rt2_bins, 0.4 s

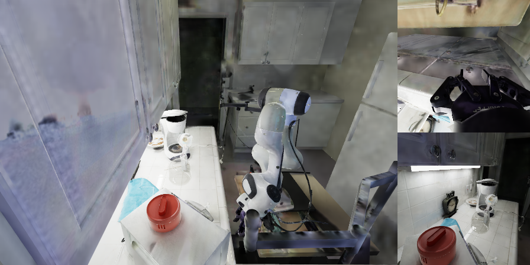R 235 199 133, 31 -25 -92, 4 97 -25, 59. Camera 454 827 999, -3 -89 -45, -100 4 0

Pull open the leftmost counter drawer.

0 144 121 108 128 99 136 83
